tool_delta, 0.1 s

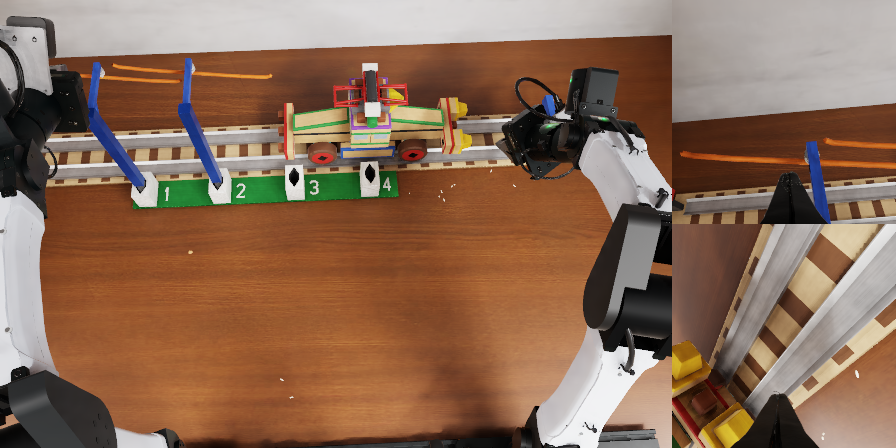R 281 824 481, -36 80 48, 48 60 -65, 0. L -353 590 445, -4 46 89, 100 6 1, 0. Camera 899, 0 93 37, 100 0 0

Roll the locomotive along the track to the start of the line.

R497484487508499499500 L510469467498502498500
